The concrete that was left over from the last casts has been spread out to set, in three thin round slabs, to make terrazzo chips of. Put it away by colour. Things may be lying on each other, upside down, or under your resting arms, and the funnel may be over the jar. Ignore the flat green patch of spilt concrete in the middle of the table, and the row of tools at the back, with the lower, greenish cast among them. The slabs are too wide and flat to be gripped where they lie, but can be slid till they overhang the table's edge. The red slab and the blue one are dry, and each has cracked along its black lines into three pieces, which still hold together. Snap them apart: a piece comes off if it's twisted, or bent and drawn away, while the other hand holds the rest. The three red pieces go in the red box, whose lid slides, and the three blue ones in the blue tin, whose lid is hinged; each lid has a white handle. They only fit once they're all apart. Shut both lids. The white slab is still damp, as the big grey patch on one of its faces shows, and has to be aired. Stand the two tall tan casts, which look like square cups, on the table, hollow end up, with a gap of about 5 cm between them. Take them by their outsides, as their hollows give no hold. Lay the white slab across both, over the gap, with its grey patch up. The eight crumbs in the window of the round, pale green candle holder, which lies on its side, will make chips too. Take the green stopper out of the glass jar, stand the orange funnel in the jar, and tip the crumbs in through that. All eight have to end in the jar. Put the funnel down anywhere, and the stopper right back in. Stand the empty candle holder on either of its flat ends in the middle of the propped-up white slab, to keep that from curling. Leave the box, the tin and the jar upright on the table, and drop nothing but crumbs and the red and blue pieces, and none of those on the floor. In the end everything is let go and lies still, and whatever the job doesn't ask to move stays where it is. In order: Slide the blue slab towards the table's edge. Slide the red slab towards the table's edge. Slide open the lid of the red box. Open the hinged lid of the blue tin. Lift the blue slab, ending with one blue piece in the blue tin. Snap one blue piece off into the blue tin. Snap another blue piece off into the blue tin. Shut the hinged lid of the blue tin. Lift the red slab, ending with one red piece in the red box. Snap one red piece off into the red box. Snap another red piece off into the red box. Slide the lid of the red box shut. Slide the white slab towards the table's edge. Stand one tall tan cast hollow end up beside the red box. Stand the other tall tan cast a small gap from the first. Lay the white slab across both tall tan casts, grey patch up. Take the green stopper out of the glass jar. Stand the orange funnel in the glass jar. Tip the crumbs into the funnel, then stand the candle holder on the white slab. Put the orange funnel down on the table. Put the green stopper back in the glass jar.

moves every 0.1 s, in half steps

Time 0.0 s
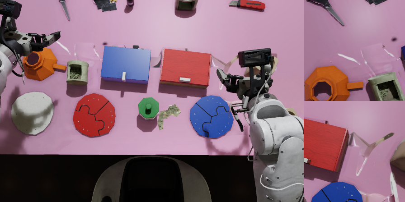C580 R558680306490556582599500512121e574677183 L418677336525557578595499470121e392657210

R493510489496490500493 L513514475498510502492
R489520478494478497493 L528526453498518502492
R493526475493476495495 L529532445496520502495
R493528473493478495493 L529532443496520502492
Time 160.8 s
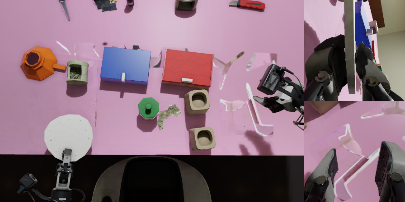C580 R572687288447579532551499586045e621638192 L431711249507510599533406507007e382642165

L532466534507522529493
L534464532506522531493
L534464532506522531493
L534464532507522529493e482482516
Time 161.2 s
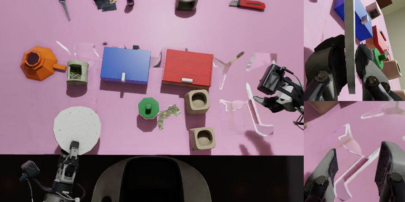C580 R572687288447579532551499586045e621638192 L438705254521510597554416497008e378639170

L532464532508522531493e482482516
L531466530508522531493
L535466528506522531493
L534464532507522529493
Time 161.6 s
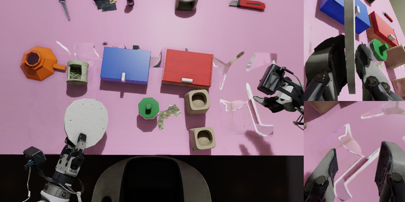C580 R572687288447579532551499586045e621638192 L445699260533512594570430484008e374635174

L534462532507522529493
L532462532508522531493
L535462530508522531493
L535462530506522531493
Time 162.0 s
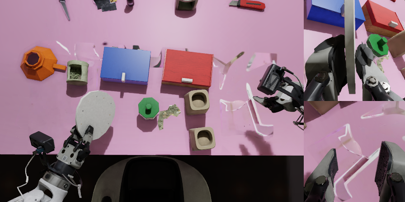C580 R572687288447579532551499586045e621638192 L452693265544518588580448470008e370631180

L536462533507524529493
L536460533509524529493
L534462532508522531493
L534462532508522531493
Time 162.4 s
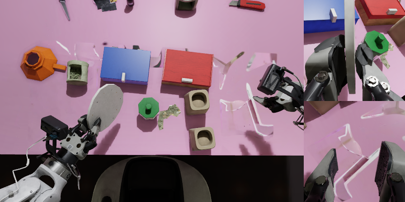C580 R572687288447579532551499586045e621638192 L459688270553526580584468455008e368627186

L537462531513522530493
L537464529514522530493
L539472525515520528493
L542476521517520526493
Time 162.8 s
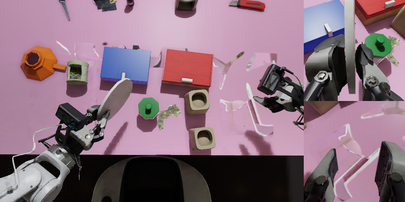C580 R572687288447579532551499586045e621638192 L467683275559532574580491441008e368628191

L544482517519520524493
L547486514521520523493
L547492510526518521493
L545498508526518521493
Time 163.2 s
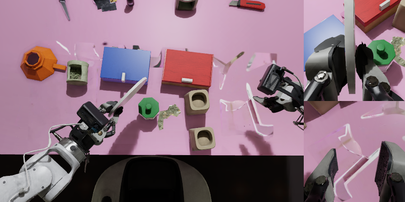C580 R572687288447579532551499586045e621638192 L476681277563530571571515431008e371635194

L546506502526518519493
L546506502528518516493
L545514495529516514493
L545516495531516514493
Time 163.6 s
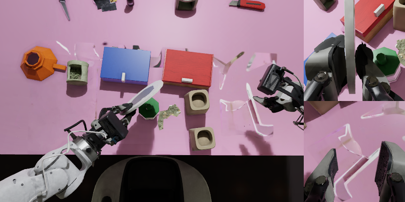C580 R572687288447579532551499586045e621638192 L485682277569523569559538429008e375642197

L545520491531516514493
L545520491531516512493
L543520491531516512493
L543520493533516512493
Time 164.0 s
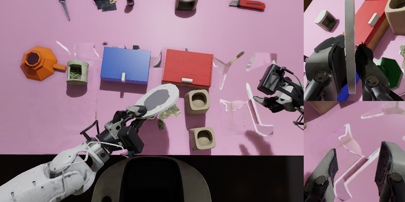C580 R572687288447579532551499586045e621638192 L494685275575514565546560434008e381649199

L543520493533516512493
L545522491531516512493
L545520491531516512493
L543520493531516512493
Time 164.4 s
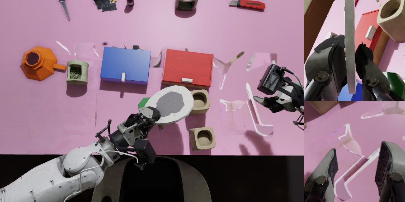C580 R572687288447579532551499586045e621638192 L503689273581506558533577446008e386654202

L543520493533516512493
L543520493533516512493
L545520493531516512493
L545520493531516512493
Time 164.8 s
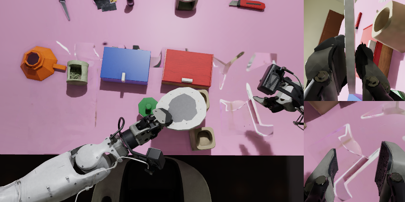C580 R572687288447579532551499586045e621638192 L512693271587501549520590462008e393659206

L545518493533516512493
L543520491533516512493
L543520493533516512493
L545520493533516514493
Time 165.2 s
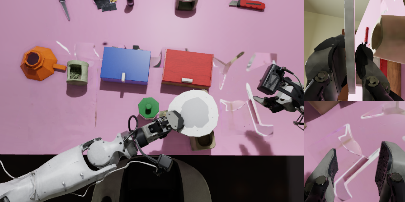C580 R572687288447579532551499586045e621638192 L521697269592499539508598484008e399662211

L541524495529516512493
L533526496525512509493
L527526497521510509493
L516516498509506505493
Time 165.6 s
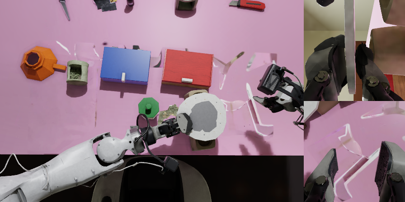C580 R572687288447579532551499586045e621638192 L527701268595499531502600499008e405664215

L506514501
L500518500
L500520500
L502518498
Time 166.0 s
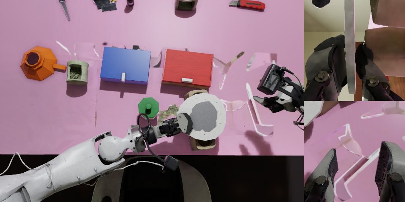C580 R572687288447579532551499586045e621638192 L528704268595499530501600500008e407664215

L502518498502502500493
L500518498
L500520498
L500512498
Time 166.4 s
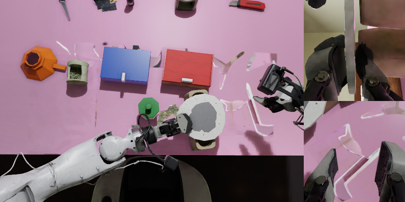C580 R572687288447579532551499586045e621638192 L528707268595499530501600501008e409665215

L500506498
hold
hold
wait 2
L500500498500500500521
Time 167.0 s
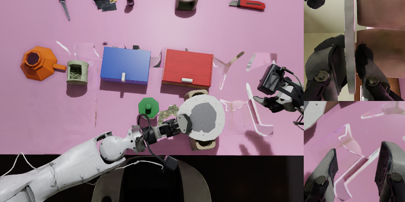C580 R572687288447579532551499586045e621638192 L528708268596499530501600501009e409665215

L500500500500500500521
L500500500500500500517
hold
hold
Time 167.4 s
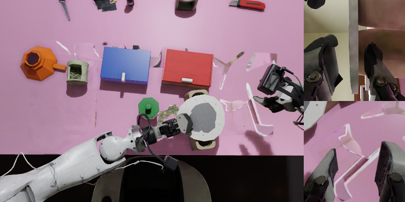C580 R572687288447579532551499586045e621639192 L528707268596499530501600501027e409665215

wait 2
R472506499
R442512495498504500500
R422514493500504500500
R448508496
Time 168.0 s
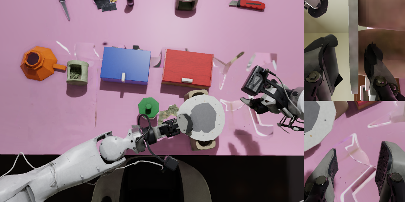C580 R563690287449579533553499585045e619643192 L528707268596499530501600501027e408665215

R448508496500500502500 L479500493
R438510496498504500500 L459500487
R420512492500504500500 L446504483
R446504495 L463502489
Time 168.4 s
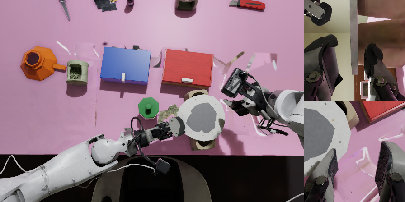C580 R551692286450580534555499583045e615648194 L521708265596499529501600501027e403663213

R448506496500500502500 L462500495496494500500
R440510499500504500500 L454498498490490497500
R420512492500504500500 L444500497486488496500
R446506495 L464500500492492497500
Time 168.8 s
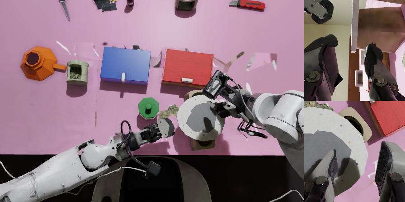C580 R540695285452580535558499582045e610654197 L513708265594499535503600495027e397661209

R446504495 L466500502490490497510
R438510498500504500500 L459498507485486494510
R420512492500504502500 L451502506482484496506
R446506493e481512520 L469500504490488497500
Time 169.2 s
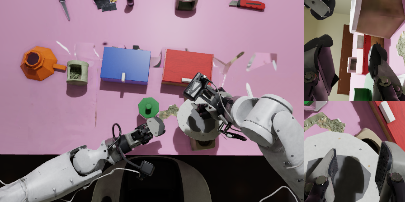C580 R529697285453580536560499580045e603660200 L506707266590500543507599486036e393659206

R448506496500502500500e483510522 L469500502488488497506
R440508499 L461498505485486494506
R420510492498502500500 L451502504482484496500
R448506496 L467500504490490497500
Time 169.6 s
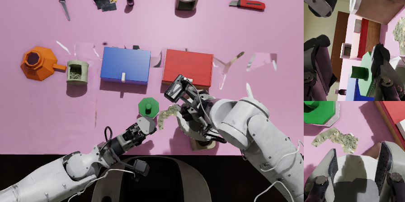C580 R517699284454581537562499578045e598664204 L499707266586502551512597477041e389657202

R448508496500502502500 L468500502488490497506
R440512499500504500500e469514526 L459498507484486496506
R421514490498504500500e460516531 L453502506482484496500
R450508496 L469500504490490497500
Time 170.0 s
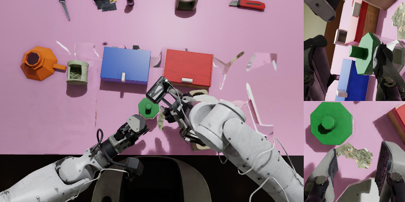C580 R506701283456581538565500576045e591667208 L492707267582504558517593469047e386654199

R448508496 L469500506490488497506
R440512499500504498500 L458500511484484496506
R422514493500504500500 L453500508483484494500
R448508494e473504523 L469500504488490497500
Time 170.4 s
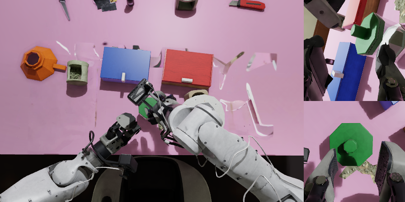C580 R494704282457582539566499575045e583670211 L484707269576508565524589461052e383651197

R480502498e498494520 L459498509484486496506
R500500504 L439498519477478493506
L429500524475476493509
L431500524475476493506
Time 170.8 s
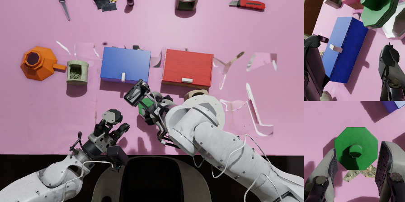C580 R493704282457582539566499575045e583669213 L473708273566516573535580452061e378646195

L430498528475476493509
Re510490513 L430498530475476491506
Re512488516 L457498519484486496500
L459498519484486496506e485474508
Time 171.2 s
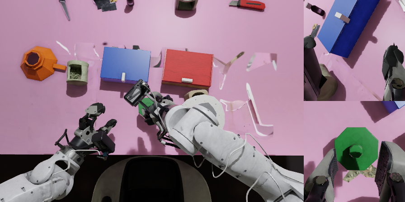C580 R493704282457582539566499575045e584668215 L462708277556525579546570446068e374641194

L444498527479480493506
L457496523486486496500
L459494523486486496506
L444498529479480493506
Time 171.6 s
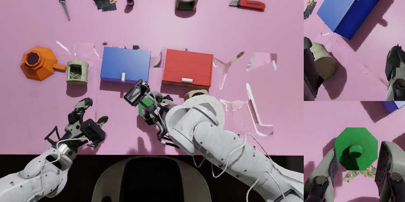C580 R493704282457582539566499575045e585667215 L452708282547534581556560443076e372636195

Re508490513 L457496525486486496500
Re510488515 L457494523486486496506
L444498527477480493505
L457494525486486496500
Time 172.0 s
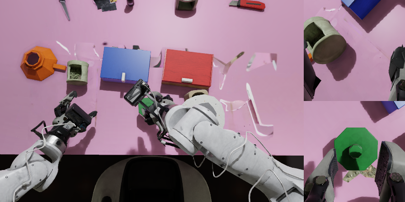C580 R493704282457582539566499575045e586666217 L443708286539543582565550443083e369631196

L460492527489486495506
L446498534479480491505
L456492531486486496500
L458490533488486497500
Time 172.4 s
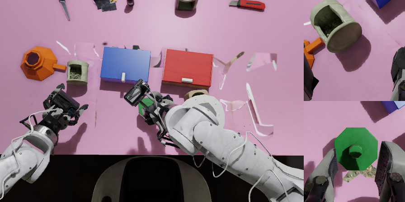C580 R493704282457582539566499575045e586666217 L434708291532551580573540445087e368628197

Re507490511 L447498536481482494500
Re508490513 L453492537486486498500
L453490541486486498507
L446496544481480494507
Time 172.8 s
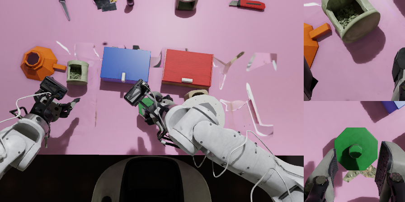C580 R493704282457582539566499575045e587665218 L426709297525561575581529449091e367626199

L451490542488484497500
L454492543488486497500
L448498546481482494500
L452490549487482494500
